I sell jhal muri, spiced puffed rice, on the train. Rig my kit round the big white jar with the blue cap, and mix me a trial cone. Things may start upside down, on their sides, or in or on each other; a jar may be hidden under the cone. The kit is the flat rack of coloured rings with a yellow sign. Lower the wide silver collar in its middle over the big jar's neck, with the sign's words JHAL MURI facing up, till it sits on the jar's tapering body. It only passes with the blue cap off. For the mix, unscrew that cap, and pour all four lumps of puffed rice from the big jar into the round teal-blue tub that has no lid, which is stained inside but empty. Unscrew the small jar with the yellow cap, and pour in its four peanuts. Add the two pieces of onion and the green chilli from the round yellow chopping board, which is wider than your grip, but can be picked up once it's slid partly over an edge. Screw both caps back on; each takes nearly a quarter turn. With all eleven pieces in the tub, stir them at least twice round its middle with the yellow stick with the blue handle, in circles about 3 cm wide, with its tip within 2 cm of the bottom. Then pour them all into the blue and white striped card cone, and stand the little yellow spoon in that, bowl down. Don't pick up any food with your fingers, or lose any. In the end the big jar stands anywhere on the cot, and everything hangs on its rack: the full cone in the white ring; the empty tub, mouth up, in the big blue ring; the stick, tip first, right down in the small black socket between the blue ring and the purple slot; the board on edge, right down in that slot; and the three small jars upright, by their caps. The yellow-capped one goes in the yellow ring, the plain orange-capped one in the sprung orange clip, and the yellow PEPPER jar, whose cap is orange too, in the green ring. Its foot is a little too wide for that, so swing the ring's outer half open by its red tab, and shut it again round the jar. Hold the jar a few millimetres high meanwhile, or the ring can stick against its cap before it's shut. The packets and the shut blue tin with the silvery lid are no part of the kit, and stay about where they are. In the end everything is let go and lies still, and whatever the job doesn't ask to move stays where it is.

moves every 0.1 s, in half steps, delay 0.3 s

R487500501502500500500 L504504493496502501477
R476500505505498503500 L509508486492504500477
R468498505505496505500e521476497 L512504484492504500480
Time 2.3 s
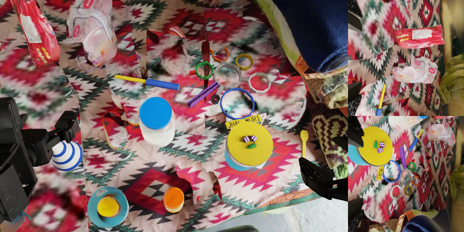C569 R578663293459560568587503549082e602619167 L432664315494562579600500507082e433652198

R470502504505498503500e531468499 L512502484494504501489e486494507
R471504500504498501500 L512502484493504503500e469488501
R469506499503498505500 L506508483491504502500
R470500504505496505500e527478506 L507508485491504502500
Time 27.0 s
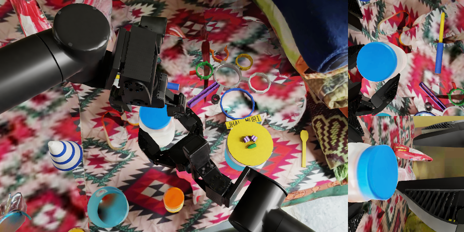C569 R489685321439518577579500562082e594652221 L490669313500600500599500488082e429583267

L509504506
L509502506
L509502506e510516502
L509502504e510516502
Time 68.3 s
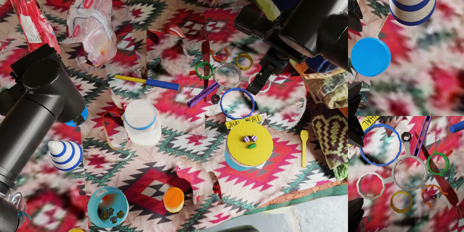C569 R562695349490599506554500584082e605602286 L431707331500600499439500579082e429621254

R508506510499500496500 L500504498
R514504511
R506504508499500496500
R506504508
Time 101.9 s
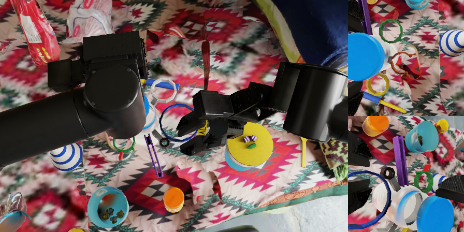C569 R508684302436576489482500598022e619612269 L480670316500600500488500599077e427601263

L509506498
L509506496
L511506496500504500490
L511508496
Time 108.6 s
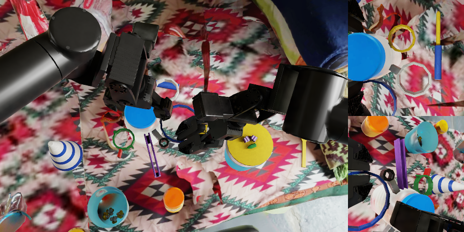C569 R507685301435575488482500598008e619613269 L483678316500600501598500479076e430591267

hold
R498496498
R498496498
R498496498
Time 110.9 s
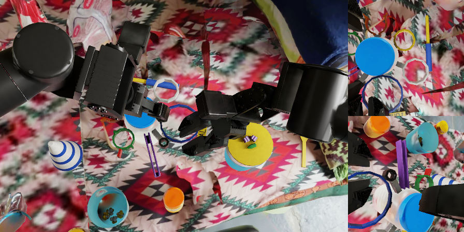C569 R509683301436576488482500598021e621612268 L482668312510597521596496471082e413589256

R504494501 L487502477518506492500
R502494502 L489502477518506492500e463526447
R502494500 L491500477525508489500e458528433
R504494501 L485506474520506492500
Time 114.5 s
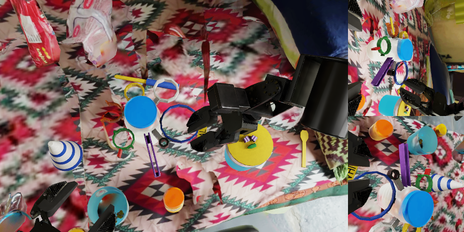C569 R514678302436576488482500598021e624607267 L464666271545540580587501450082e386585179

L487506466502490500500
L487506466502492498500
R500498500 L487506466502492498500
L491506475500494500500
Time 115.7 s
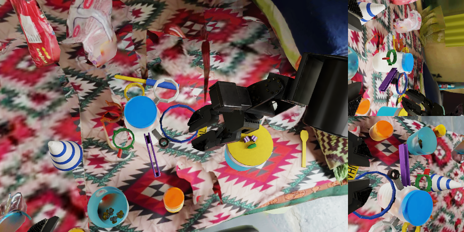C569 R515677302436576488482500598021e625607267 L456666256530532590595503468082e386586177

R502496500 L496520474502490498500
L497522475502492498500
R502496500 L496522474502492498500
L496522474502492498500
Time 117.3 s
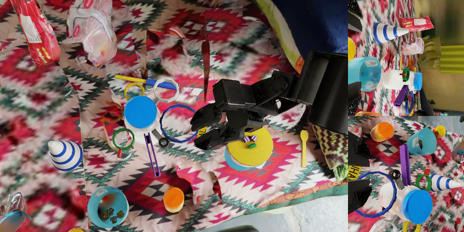C569 R516675302436576488482500598021e626605266 L450682242507522597600502493082e391612185

L500528490502492498500e520532482
R502498500 L500528490502494498500e522530474
R500498500 L495530485502494498500
R500496500 L497528487502492498500
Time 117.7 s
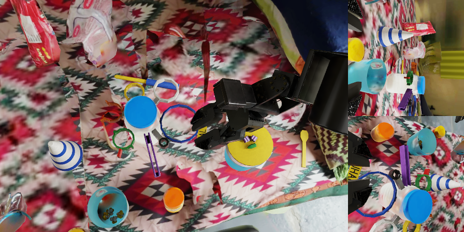C569 R516675303436576488482500598021e626605266 L449687241503521598600503497082e394617185

R500496500 L498528489502492498500
L502524490502494498500e524524475
R502500500 L500522490502496500500e524518466
R502498500 L496520489502494500500
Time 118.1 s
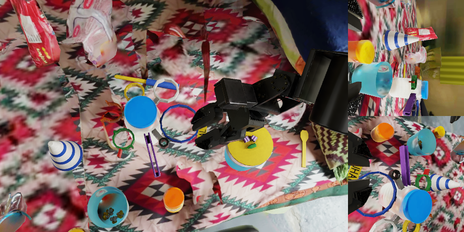C569 R516674303436576488482500598021e626605266 L448693239497519598600501503082e398623182

L498518491
L499518494502496498500
R502500500 L497516493e523512472
L501514494500496500500e522510466
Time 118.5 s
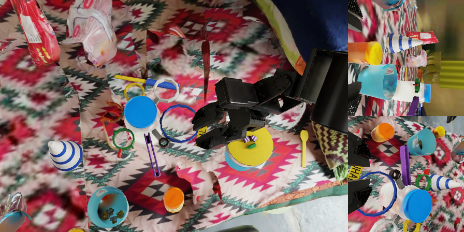C569 R517674303436576488482500598021e626604266 L448697238494517598600501506082e403627178

R500498500 L494514488500494500500
L499512494500496498500
L499510496502496500500
L499510496e521506472
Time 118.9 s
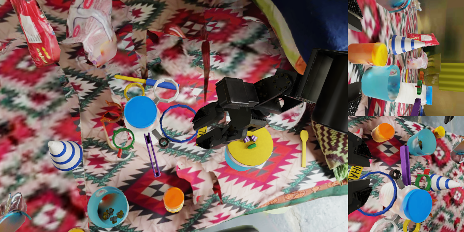C569 R517674303436576488482500598021e627604266 L447699237492516598600501508082e406630175

R502500500 L501510494e522504466
L494510490500494500500
L497510493
L501510496
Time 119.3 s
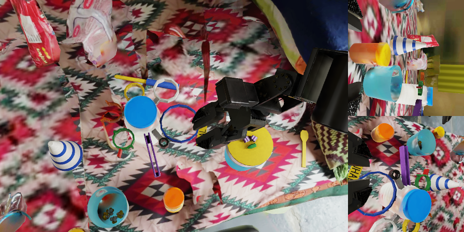C569 R517674303435575488482500598021e627604266 L447702236490515598600501510082e409632172

L499510496500498498500e522504474
L499508496e525504469
R502498500 L496510491500494500500
L495510493
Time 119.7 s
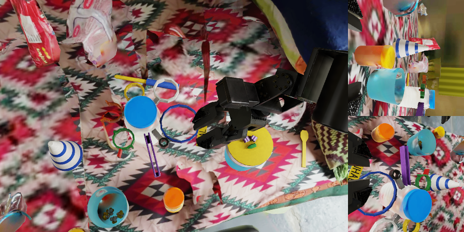C569 R517674303436576488482500598021e627604266 L447703236489514598599500511082e412633169

L501506496
hold
hold
hold
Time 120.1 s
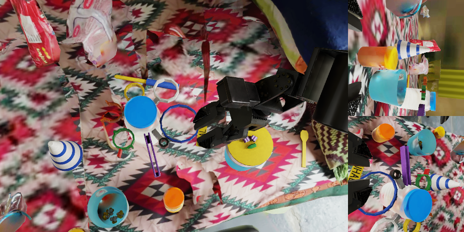C569 R517674303436576488482500598021e627604265 L446705235487514598599500513082e415634166

L499504522500498500484
L495506542500498500484
L493504548502500500486
L494504538502500500492
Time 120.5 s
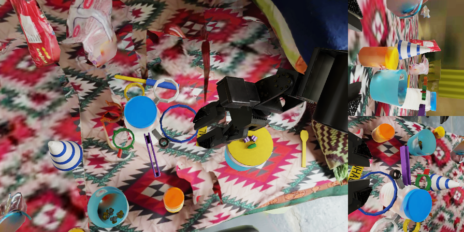C569 R517673303436576488482500598021e627604265 L446706235486514598599500514081e416634166

L498504520e504502499
L500504518e503500497
L496504516
L494502517
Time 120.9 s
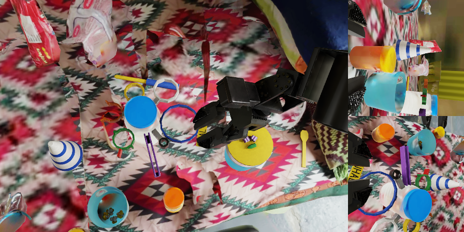C569 R517673303436576488482500598021e627604265 L445706243486513598599500514066e415636169

L496502518
L496502518
L498502516
L500502516
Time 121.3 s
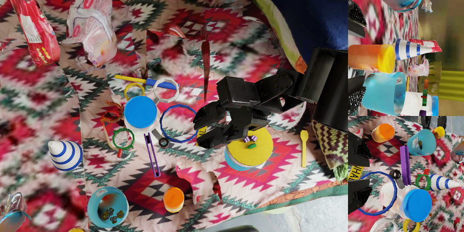C569 R517673303436576488482500598021e627604265 L445707246486514598599500514066e416636169

L500502510
L501500506
hold
hold
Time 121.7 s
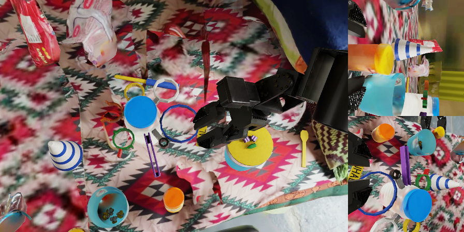C569 R517673303436576488482500598021e627604265 L444707249486514598599500514066e416636170

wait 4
L498500500500500500460
L498500500500500500460
L500500500500500500460
L500500500500500500460
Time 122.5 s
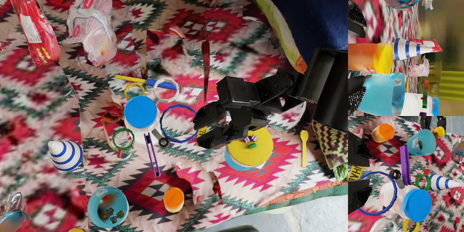C569 R517673303436576488482500598021e627604265 L444708249486514598599500514063e416637170

L498500500500500500461
L498500500500500500461
L500500500500500500461
hold
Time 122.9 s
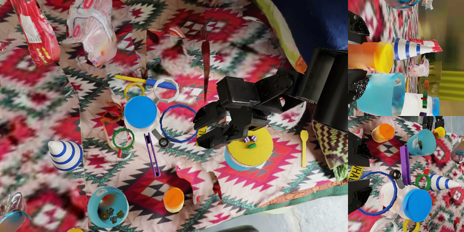C569 R517673303436576488482500598021e627604265 L444708249486514598599500514039e416636170

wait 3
R495500497502496498540 L500488500
R492498492503492497540 L500476500
R489498487503490497538 L498470498
R490498490505490495520 L499470496
R490500490505490495509 L498470498
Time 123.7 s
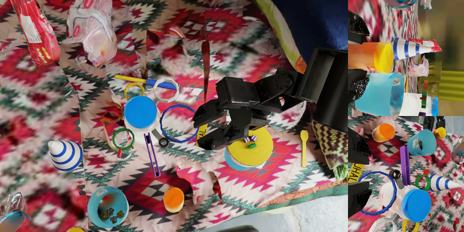C569 R517673302437576487480499598048e626604266 L444705250486514598599500515039e414635170

R488498489503490495500 L500470498
R492500490503492497500 L500472498
R492498492505492497500 L500472498
R492500490503492495500 L500472498500502500490
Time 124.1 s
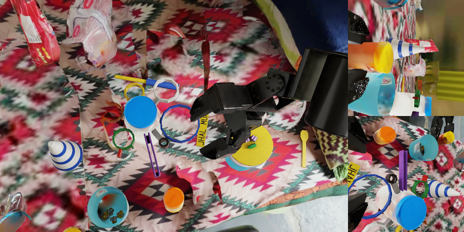C569 R515673300440579485473497596067e624605268 L444699250486514598599500515039e410631169

R488498489503490495500 L500470500
R490498492505490497500 L500470500
R490498492505492497500 L502468500
R490498490503492495500 L502468498500502500490
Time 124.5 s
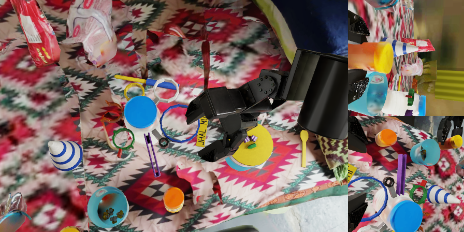C569 R513672299443581484468495594067e623605270 L445695250486514598599500514039e407627169

R490498490503490495500 L502468498
R493500494503492497500 L500478498
R494500492503494497500 L504480501500502500490e494484490
R490500490505492497500 L507476504e492482490
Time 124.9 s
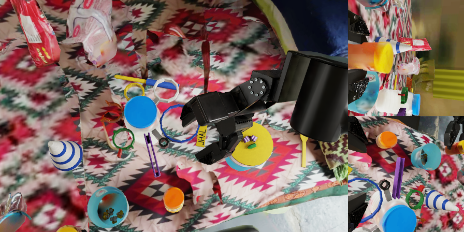C569 R511671297447583483460493592067e620606273 L445688250487514598599500513039e403623169

R488498489505490495500 L509474506500502500490
R489498487503488495500 L509474506500504500490
R488496489505488495500 L509472506
R490498490505490495500 L509472506500504500490
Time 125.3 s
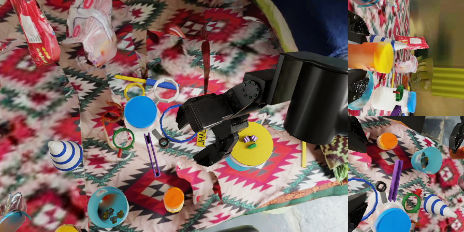C569 R509671295450585483455492589067e618606275 L447683251488514598599500512039e401620168

R492500492503494497500 L507480504
R492500492503494497500 L513490507
R492500492503490495500 L520492513500504500490
R490498490505488495500 L523490515
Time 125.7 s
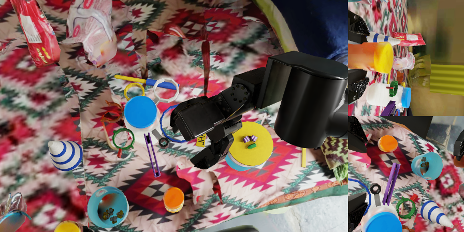C569 R507670293454587482449491585067e615606278 L449678252491514599600500509039e399617169

R490498492505490495500 L523488517500504500490
R490498490505490495500 L525488518
R488498489505490495500 L523488517500504498490
R492500492503492497500 L518492512
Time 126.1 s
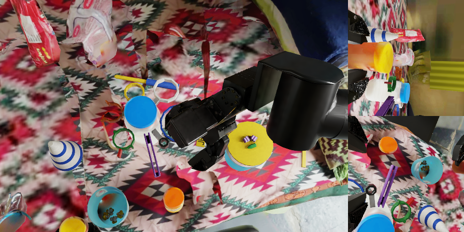C569 R506670292457588481443490582067e612606280 L452677254493514599600500507039e399617169

R494498492503494497500 L517496514502504500490
R493498494503494497500 L523498515500506500490
R490498492503492497500 L525498518
R492500492505492495500 L525498518500504498490e512514492
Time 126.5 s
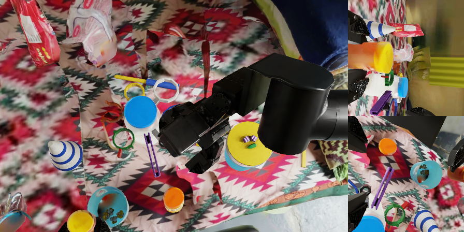C569 R504669290461590481438489578067e608605282 L457676257496514599600500504039e399618170

R492500492505492495500 L527498518502504498490
R492498490503490497500e482506508 L523498517502504500490
R492498492503490497500 L525498516
R492500492503494497500 L521496517500504500490
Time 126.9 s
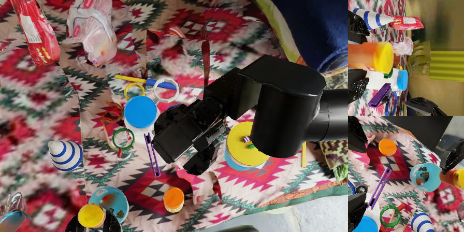C569 R502669288465592482433489573067e605605284 L462676261500514599600500500039e400620170

R492500492505494497500 L523500517
R492500492505492495500 L523502517500504500490
R492498492503490495500 L527504518500506498490
R491498494503492495500 L525504518
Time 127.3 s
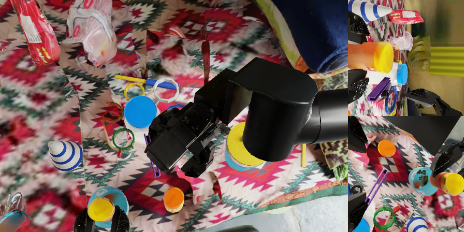C569 R501668287468593482429489570067e603605286 L466676264503514599600501497039e402622170

R491498496505492497500 L523504517502504500490
R492500492505492497500 L525504516
R492500492503492495500 L523506517500504500490
R492500492503492497500 L521504515500506498490
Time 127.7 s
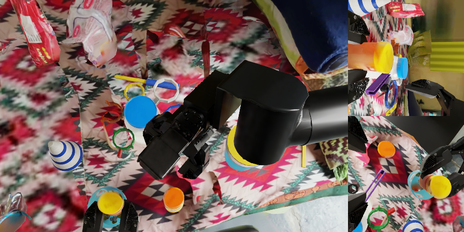C569 R499668285472595483424489564067e598603289 L472677267507514599600500493039e404625171

R493498496505492497500 L519506515
R493498494505492495500 L521508515502504500490
R490498492503492497500 L523510515
R492500492503492497500 L521510517500504500490
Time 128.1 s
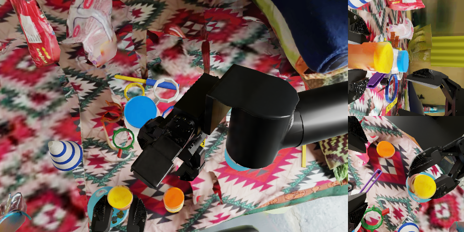C569 R497667284475595484421489560067e595602290 L475679270509514599600500491039e406628172

R493500494505492495500 L525510516500506500490
R491498494505492495500 L523510517
R491498494503492497500 L523512517500504498490
R493500494503492497500 L521510515
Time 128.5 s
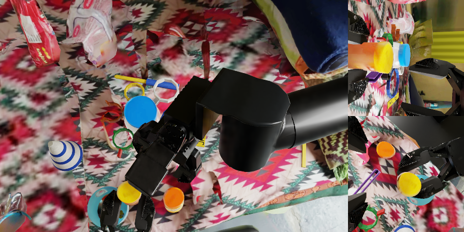C569 R496667282479597485417490555067e592601292 L480681273513514598599500487039e408631173

R488498491508488494500 L508504508
R483496486508484492500 L503500503
R481496485508484492500
R486498491508486494500
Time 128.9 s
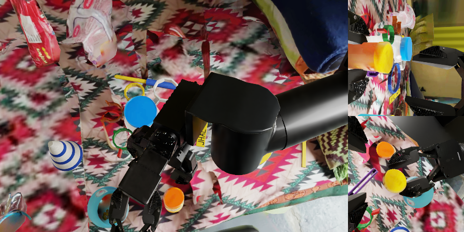C569 R494666281482598487413491549067e587599294 L484683276515514598599500485039e411634174

R488496489508486494500
R488496491505488495500
R488498491505488495500
R489500493505490495500
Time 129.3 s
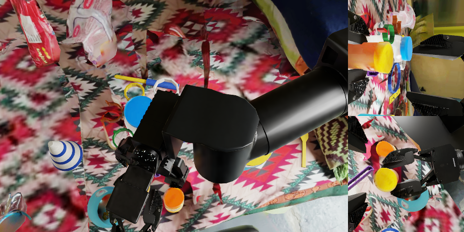C569 R490665277490599491408494538067e578596296 L484683276515514598599500485039e411635174

R490498492505490495500
R491498494505492497500
R493498496505494497500
R495500497503494497500
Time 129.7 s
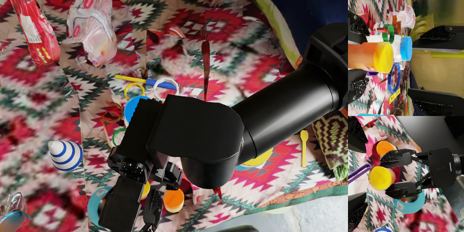C569 R488664275493600493405496530067e573594297 L484683276515514598599500485039e411635174

R493500496503494497500
R493500496503494497500
R493498494505494497500
R493498496505494497500
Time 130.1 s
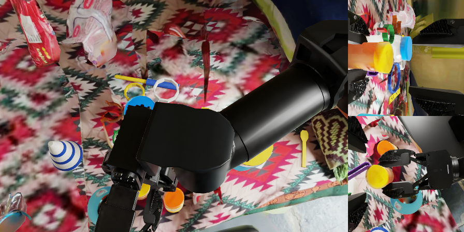C569 R487664274496600495403497526067e569592297 L484683276515514598599500485039e411635174

R493498494503494497500
R493500496503494497500
R493500496503492497500
R493500496505492497500
